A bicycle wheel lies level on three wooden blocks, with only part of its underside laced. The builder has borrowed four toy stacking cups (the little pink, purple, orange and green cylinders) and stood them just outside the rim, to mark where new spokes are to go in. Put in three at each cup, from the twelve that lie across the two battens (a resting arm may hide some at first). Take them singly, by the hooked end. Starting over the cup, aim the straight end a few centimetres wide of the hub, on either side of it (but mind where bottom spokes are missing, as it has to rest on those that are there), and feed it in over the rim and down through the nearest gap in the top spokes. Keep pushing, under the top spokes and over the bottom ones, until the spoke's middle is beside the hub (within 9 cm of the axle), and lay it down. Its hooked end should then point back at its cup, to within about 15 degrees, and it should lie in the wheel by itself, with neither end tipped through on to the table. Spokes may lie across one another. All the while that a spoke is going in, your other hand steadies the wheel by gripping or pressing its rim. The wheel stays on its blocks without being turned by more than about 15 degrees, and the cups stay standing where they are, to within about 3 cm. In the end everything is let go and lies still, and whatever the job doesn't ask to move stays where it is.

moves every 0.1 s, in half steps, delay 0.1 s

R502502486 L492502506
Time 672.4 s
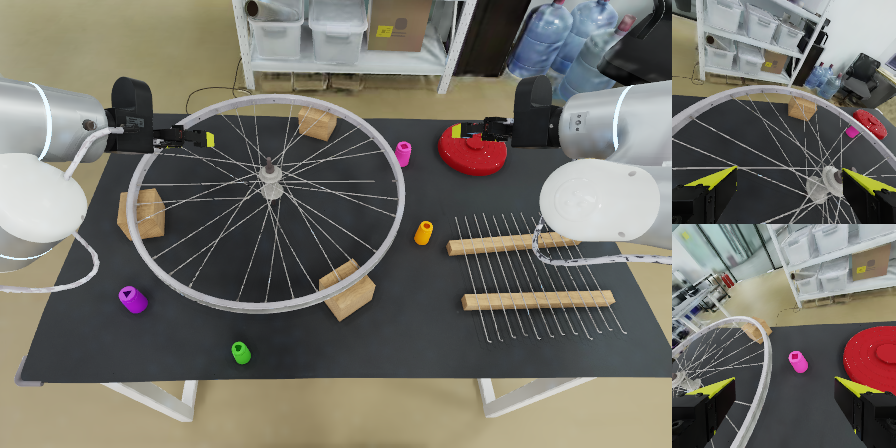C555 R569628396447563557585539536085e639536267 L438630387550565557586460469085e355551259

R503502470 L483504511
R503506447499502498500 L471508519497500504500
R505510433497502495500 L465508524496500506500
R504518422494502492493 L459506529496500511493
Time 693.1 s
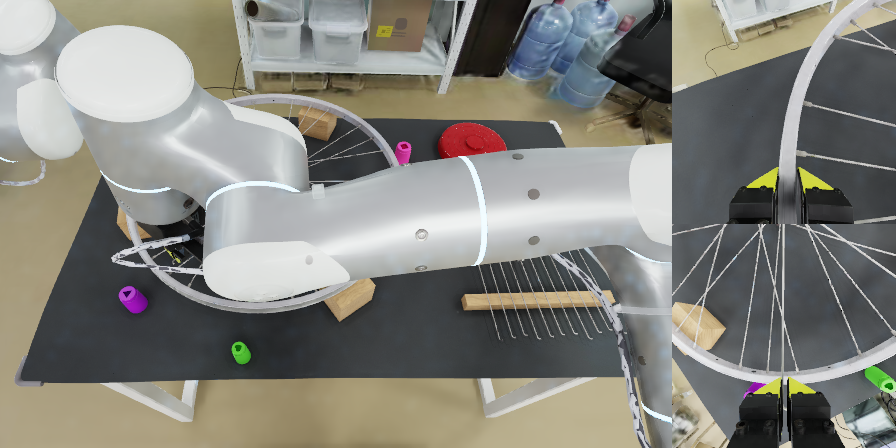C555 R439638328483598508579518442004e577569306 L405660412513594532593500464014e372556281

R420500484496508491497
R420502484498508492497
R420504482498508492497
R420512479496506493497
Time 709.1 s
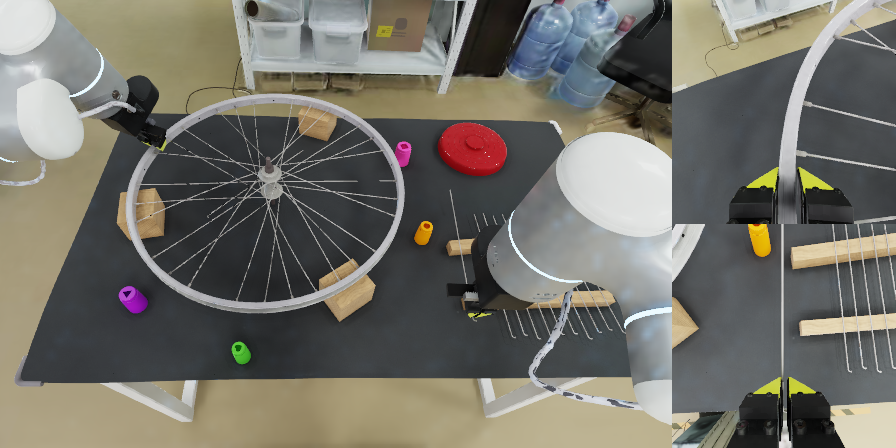C555 R558645313501600508600499497004e672567255 L405660412513594532593500464014e372556281

R384414509503506505497
R384418509503506505497
R385424508502510504497
R397452504501508502497
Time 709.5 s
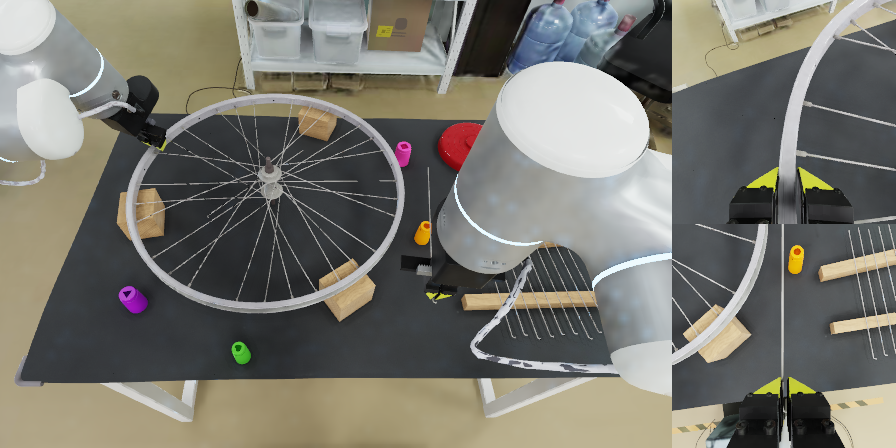C555 R538630314500600509599501487004e661566273 L405660412513594532593500464014e372556281

R406478504502506504497
R418502501499506503497
R424510500498506501497
R424512500498508501497
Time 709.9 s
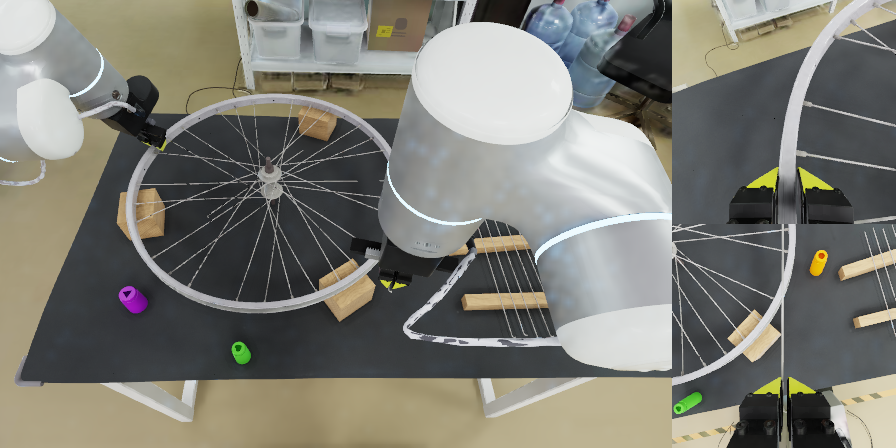C555 R522628315499600510598503480004e648565286 L405660412513594532593500464014e372556281

R421512499498508501497
R421512499498508501497
R424512500498508501497
R424512500498508501497
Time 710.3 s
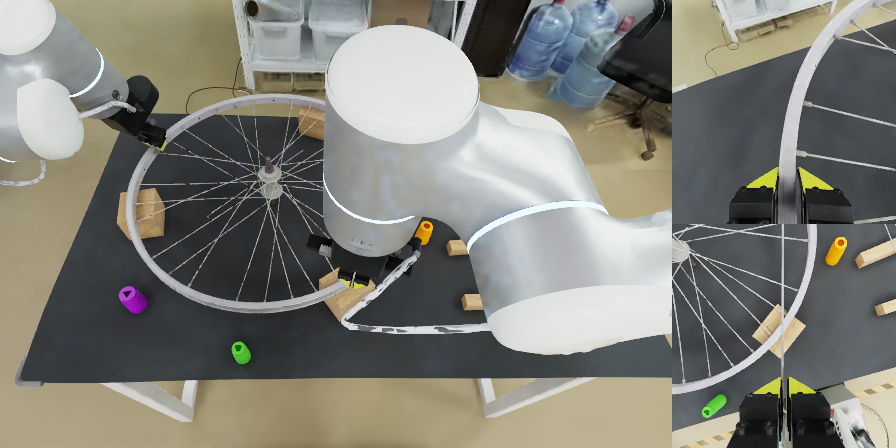C555 R508629315498600509596504472004e635565294 L405660412513594532593500464014e372556281

R424512500498510501497
R423512498498510501497
R424512500498508501497
R424514500498508501497
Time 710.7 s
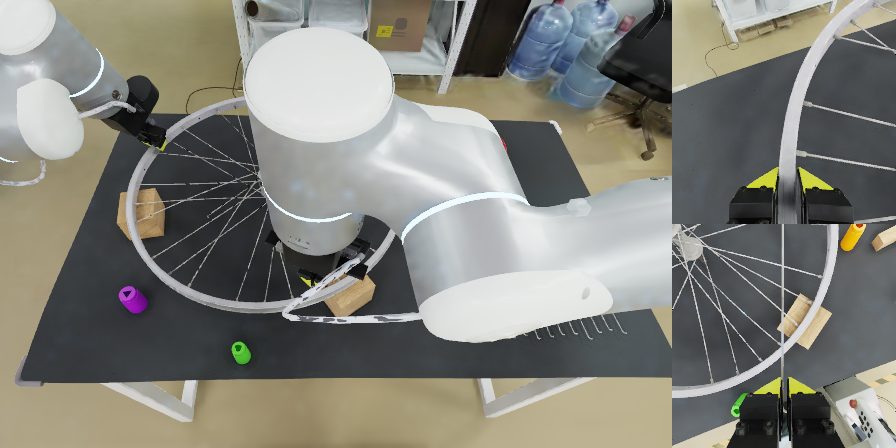C555 R494631315498600508593505465004e622565300 L405660412513594532593500464014e372556281

R422514501498510501497
R423514498500510500497
R423512498500508500497
R423512498498508501497
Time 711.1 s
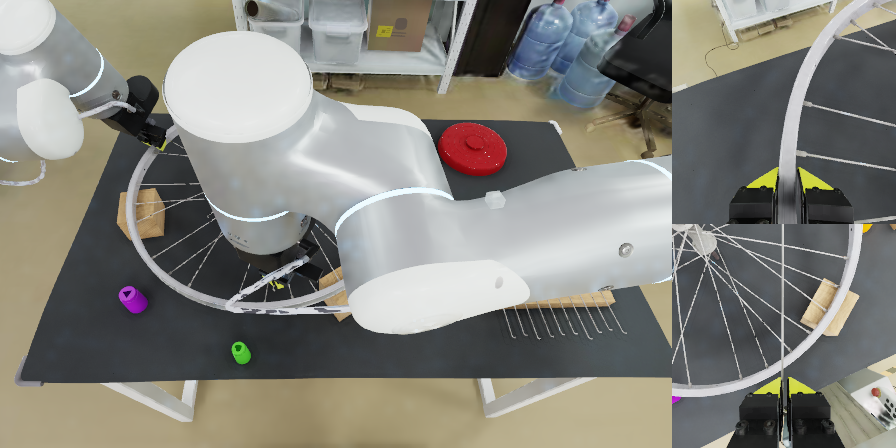C555 R480633316498600508590505457004e609565304 L405660412513594532593500464014e372556281

R424512500498510501497
R425514502498510501497
R424514500501508502497
R424514500500508500497
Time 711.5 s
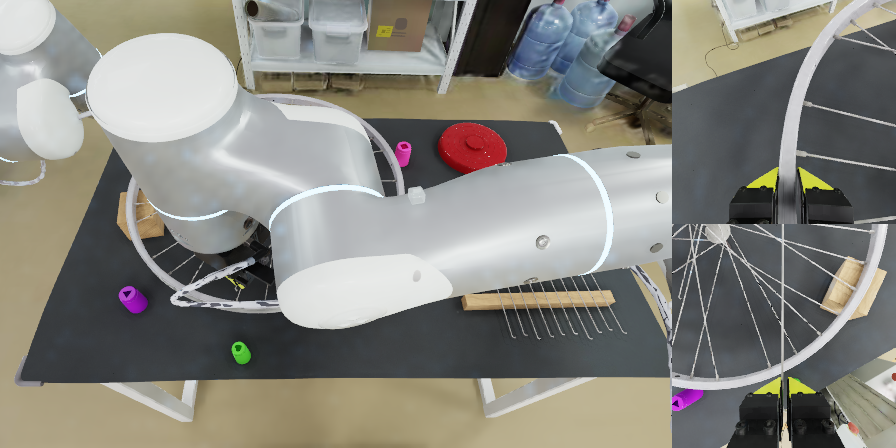C555 R466634317497600508586506450004e595566306 L405660412513594532593500464014e372556281

R425514497498508501497
R424514500498508501497
R424514500500508500497
R424514500500508500497
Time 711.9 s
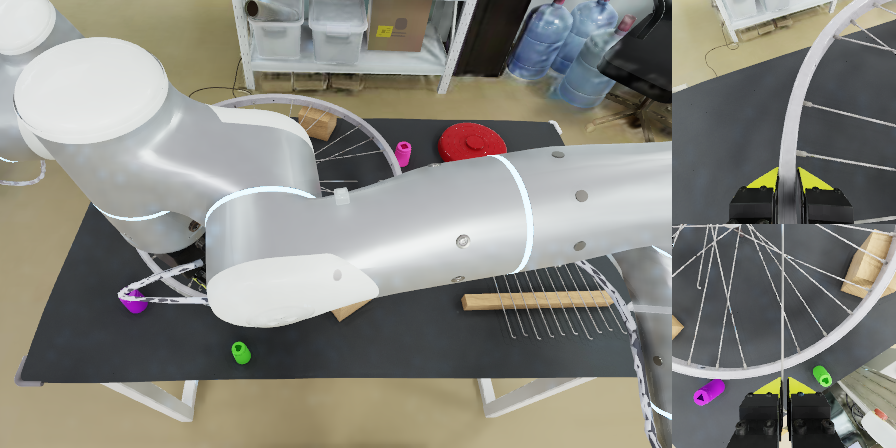C555 R452636317497600507583506445004e582567306 L405660412513594532593500464014e372556281

R423514498500508500497
R424514500500508500497
R423514498498506501497
R423514498498506501497
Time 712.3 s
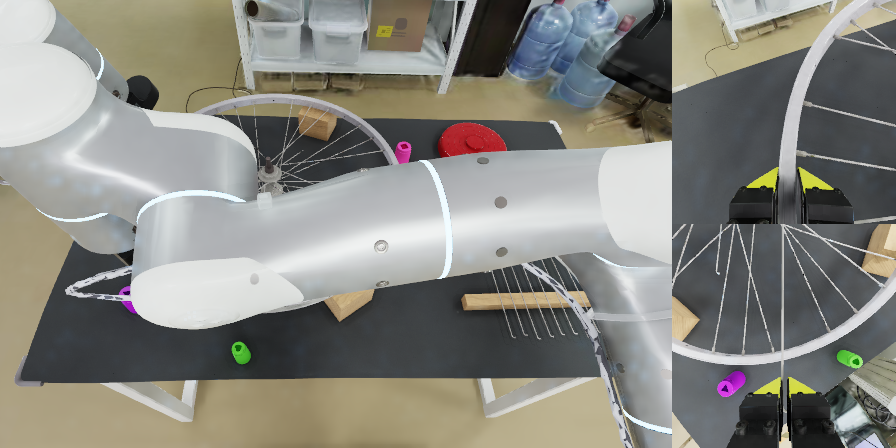C555 R438638317497600507580507440004e568568304 L405660412513594532593500464014e372556281

R424514500500506500497
R424514500500506500497
R423514498
R424516500500504500497
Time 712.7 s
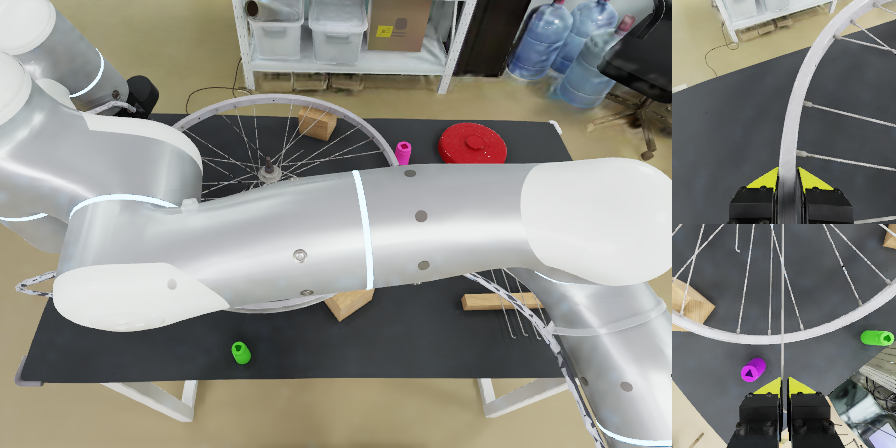C555 R424640318496600506578507437004e553570300 L405660412513594532593500464014e372556281

R426518499500504500497
R428522498
R434524497500502500497
R454520496
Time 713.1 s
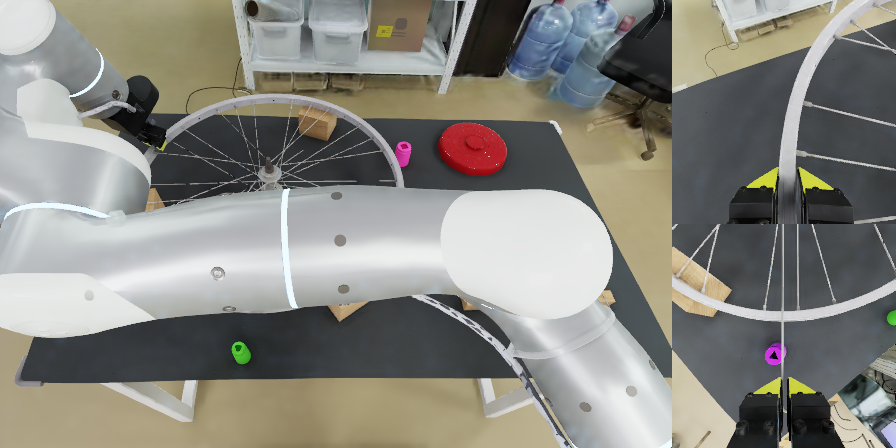C555 R411642318496600506576507436004e541574295 L405660412513594532593500464014e372556281

R463518498
R464514500
R466514499
R472514498
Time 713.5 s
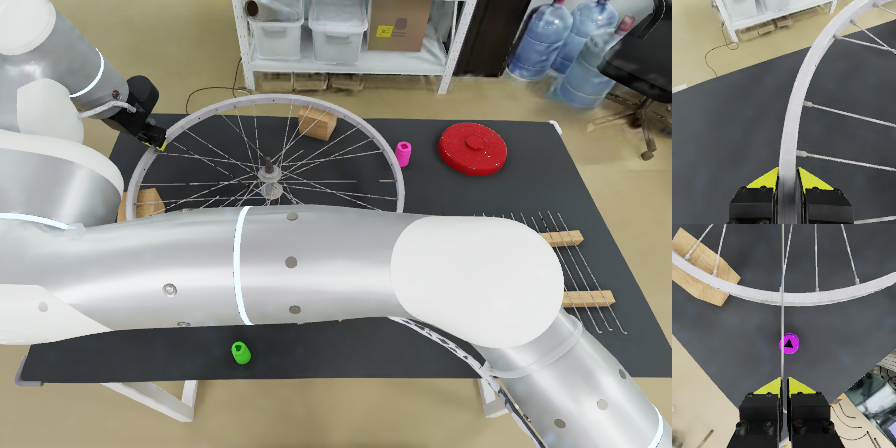C555 R404644318496600506576507436004e533577291 L405660412513594532593500464014e372556281

R479512497
R486508498
R487506497
R488506499
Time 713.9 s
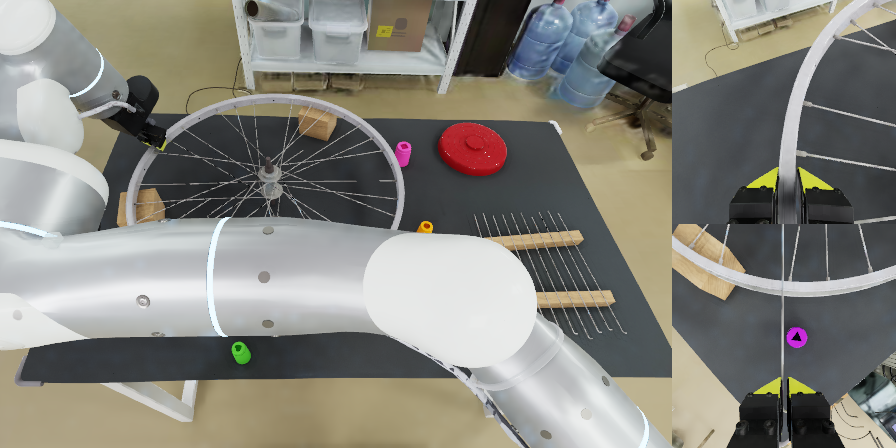C555 R401645318496600506576507436004e529579288 L405660412513594532593500464014e372556281

R487508497
R487508497
R485508496
R489506496
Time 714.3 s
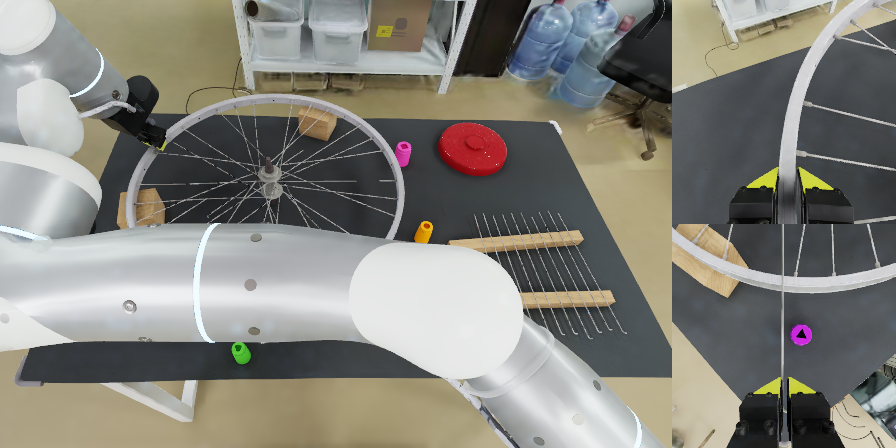C555 R399646319496600506576507436004e527580287 L405660412513594532593500464014e372556281

R496504496
R498504496
R498502496
R498502496
R498504496
R499504498
hold
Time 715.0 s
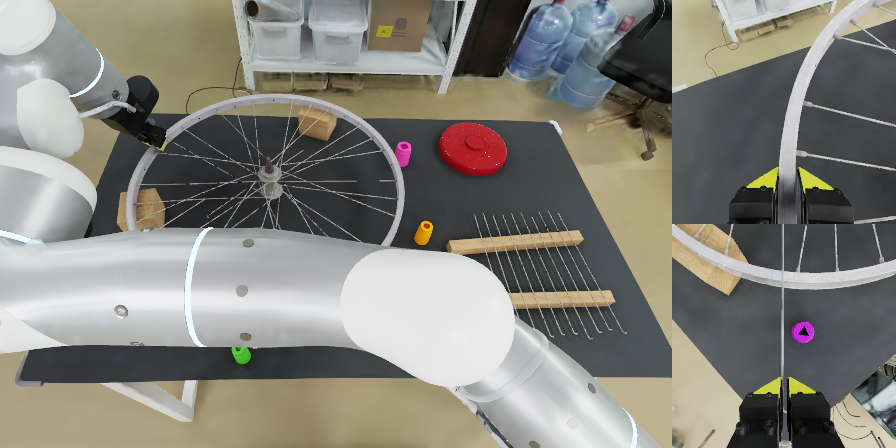C555 R398647318496600506576507436004e525580286 L405660412513594532593500464014e372556281

hold
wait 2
R512508514496502502497
R526518530493502504497
R537522544492502502497
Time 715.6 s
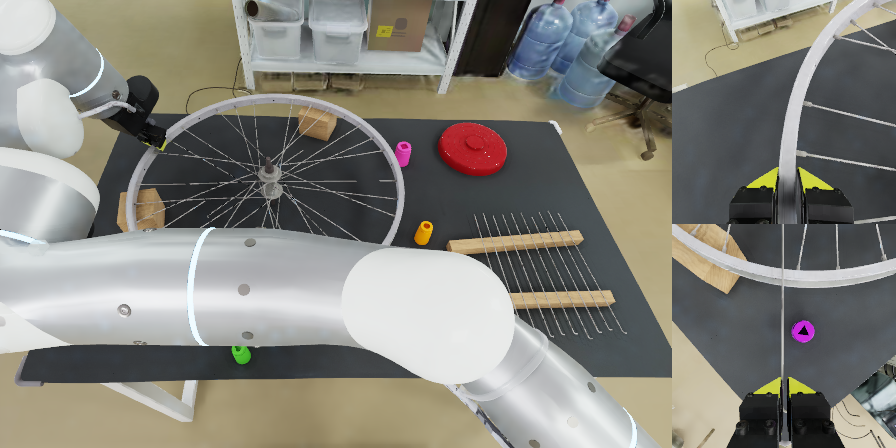C555 R400649319495600504576507436004e527581288 L405660412513594532593500464014e372556281

R540520549
R544514552
R549510558498500496497
R540504549
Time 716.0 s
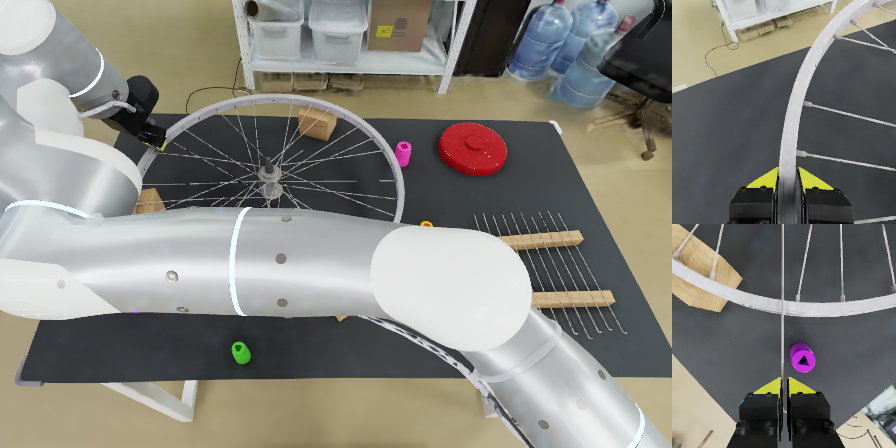C555 R408652328496600502577504436004e533583293 L405660412513594532593500464014e372556281

R539500552501502497497
R546502557
R537502547
R540502549498504496497
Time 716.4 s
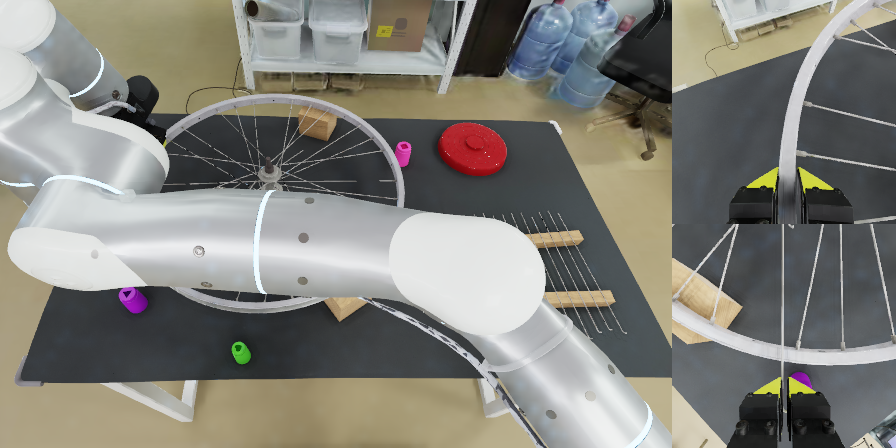C555 R414653337497600502576503436004e537583296 L405660412513594532593500464014e372556281

R546502553
R533500544
R537506548501502497497
R544514552503500492497
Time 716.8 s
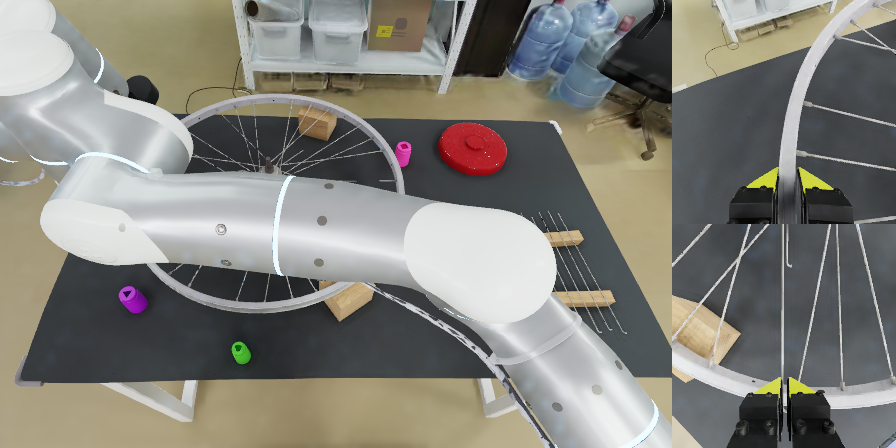C555 R421653345500600502577501436004e540584298 L405660412513594532593500464014e372556281

R535514543504502494497
R537514547504502496497
R543514550504500496497
R537512542
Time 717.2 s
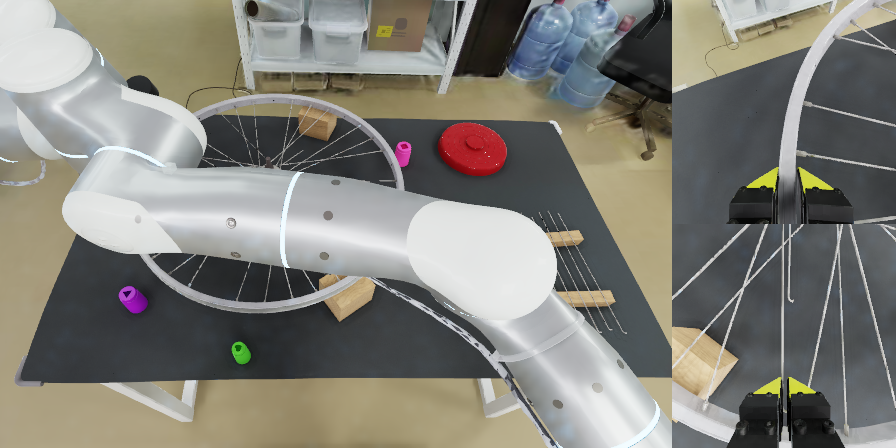C555 R428656353504600505577500437004e542585300 L405660412513594532593500464014e372556281

R533510539504504498497
R531510536
R531510536503502496497
R529508532
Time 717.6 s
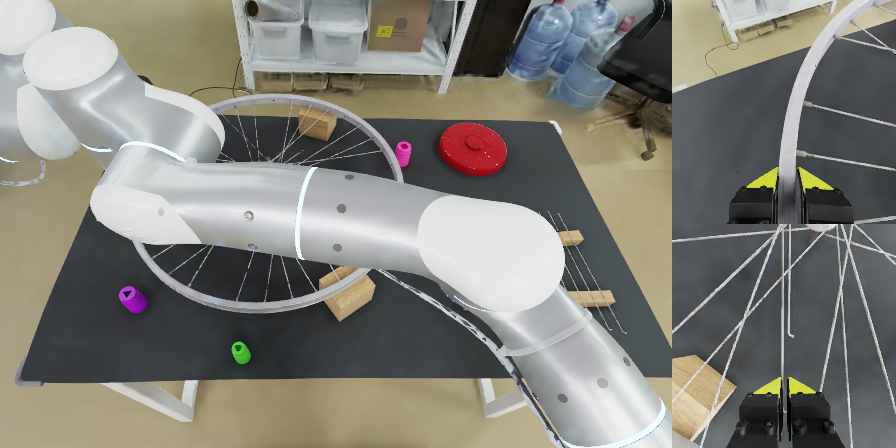C555 R433659359506600506577500436004e545586302 L405660412513594532593500464014e372556281

R517504521
R515502517499500503497
R513500518
R516500519497502504497
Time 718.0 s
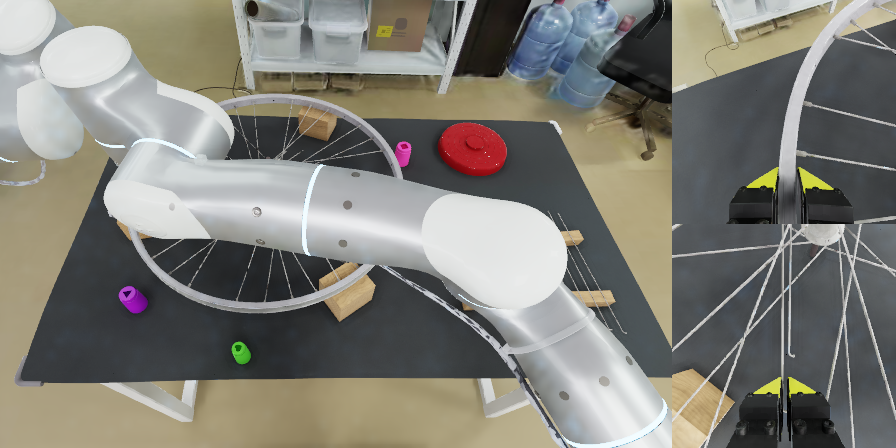C555 R435659362505600506577500436004e546587303 L405660412513594532593500464014e372556281

R514500515
R513500513496502502497
R511500513495500503497
R509502513
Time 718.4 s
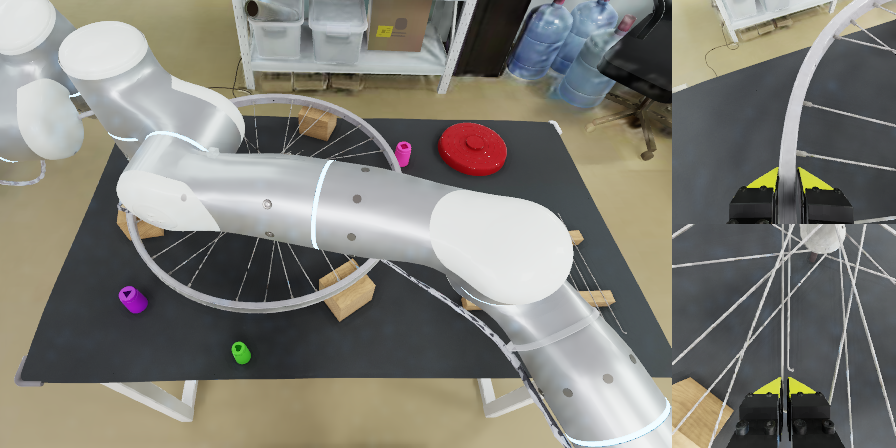C555 R437659364504600504577500436004e548587304 L405660412513594532593500464014e372556281

R510504511497502504497
R507506505
R506502504
R504498503
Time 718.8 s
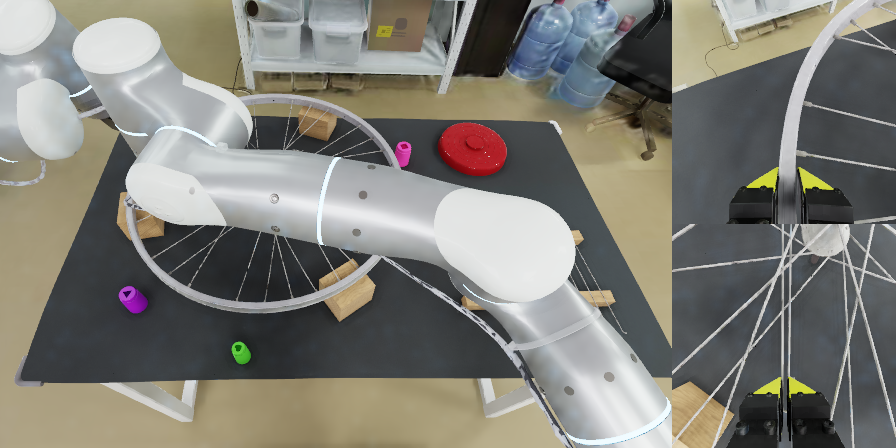C555 R438661365502600503577500436004e549588304 L405660412513594532593500464014e372556281

R502496504
R502498504
hold
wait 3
R500500500500500500514
